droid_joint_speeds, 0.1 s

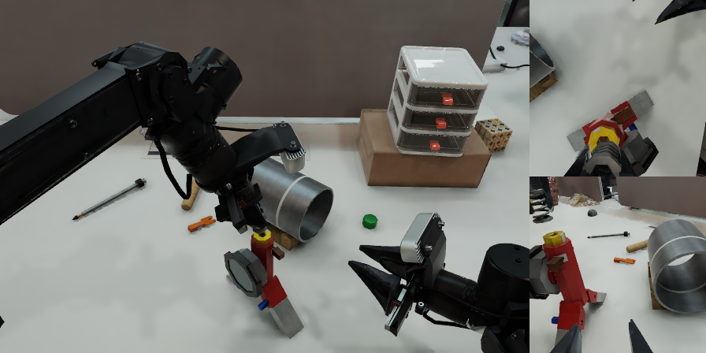R joints 6 97 26 65 -49 -6, 354 -136 130, 57 81 -8, 82 -58 0, 31. L joints -31 117 123 -73 20 42, 370 11 200, 10 -49 -87, -98 -22 1, 19. Camera -43 1 606, 77 0 -63, 0 -100 0

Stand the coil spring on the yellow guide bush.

[0.00, 0.00, 0.00, 0.00, 0.00, 0.00, 0.62, 0.02, -0.01, -0.10, 0.10, 0.01, 0.02, 1.00]
